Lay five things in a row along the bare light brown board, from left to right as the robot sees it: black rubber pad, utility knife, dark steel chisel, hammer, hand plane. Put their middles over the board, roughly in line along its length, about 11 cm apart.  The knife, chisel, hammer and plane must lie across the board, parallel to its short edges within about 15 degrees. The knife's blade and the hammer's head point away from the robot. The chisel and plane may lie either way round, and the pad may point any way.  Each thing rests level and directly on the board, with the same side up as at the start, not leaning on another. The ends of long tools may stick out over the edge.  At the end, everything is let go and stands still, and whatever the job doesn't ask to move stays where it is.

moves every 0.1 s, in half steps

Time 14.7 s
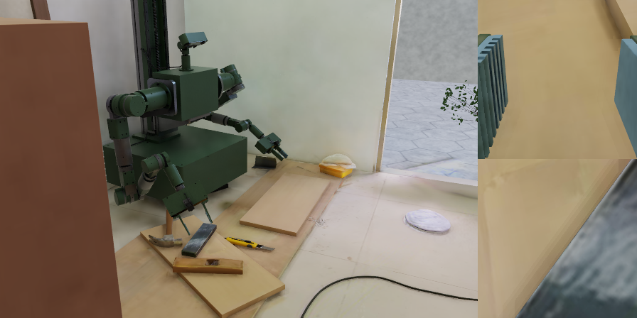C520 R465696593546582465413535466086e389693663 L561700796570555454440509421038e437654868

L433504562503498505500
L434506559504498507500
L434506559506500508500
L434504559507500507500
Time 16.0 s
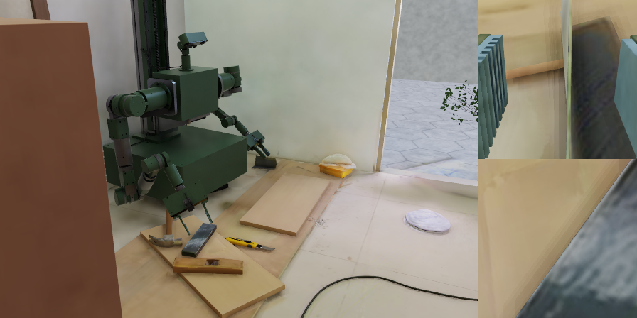C520 R465696593546582465413535466086e389693663 L540706816566562458440509420036e423623877

L498532501500500500494
L500528500
L502528499
L502516499500500500467
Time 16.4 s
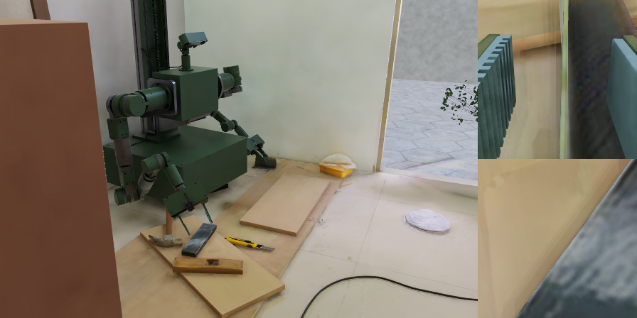C520 R465696593546582465413535466086e389693663 L540712816566563458440509420024e424626876

L500502500500500500467
L500500500500500500485
hold
hold
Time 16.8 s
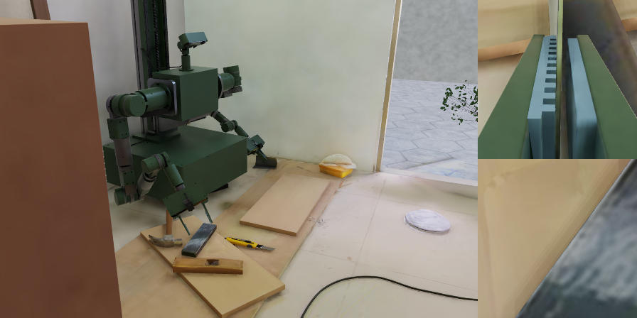C520 R465696593546582465413535466086e389693663 L540712816566562458440509420004e424627876

hold
L502486499
L503474498
L503470498
L502470499
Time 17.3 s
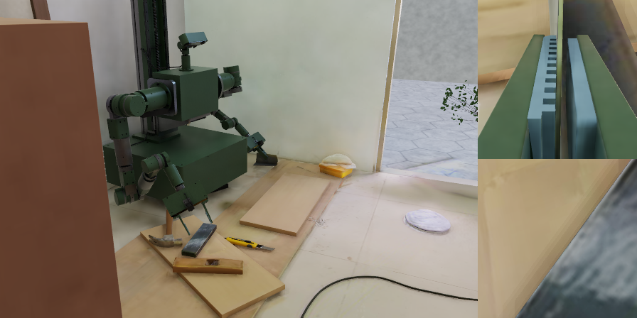C520 R465696593546582465413535466086e389693663 L541706815566562457440509421004e424625876

L502484499
hold
hold
hold
L512498485500502500496
